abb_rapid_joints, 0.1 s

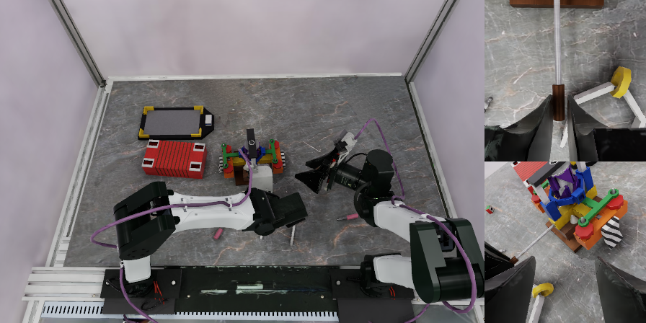R joints 6 73 18 43 -51 11, 279 -139 140, 53 84 -12, 77 -53 -34, 59. L joints -72 106 70 -43 -42 -73, 194 -10 64, 68 6 -73, 9 -100 0, 12. Camera -172 6 956, 50 3 -86, 1 -100 -3
T_ROB_R: MoveAbsJ [5.8,73.3,17.6,43.2,-51.5,10.7], vmax, fine, tool0;
T_ROB_R: g_MoveTo 59.4;
T_ROB_L: MoveAbsJ [-72.1,105.6,70.1,-42.9,-41.6,-72.9], vmax, fine, tool0;
T_ROB_L: g_MoveTo 11.6;

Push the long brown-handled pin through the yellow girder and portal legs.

T_ROB_R: g_MoveTo 59.5;
T_ROB_L: MoveAbsJ [-70.0,105.3,69.1,-38.8,-41.5,-69.0], vmax, fine, tool0;
T_ROB_L: g_MoveTo 0.0;
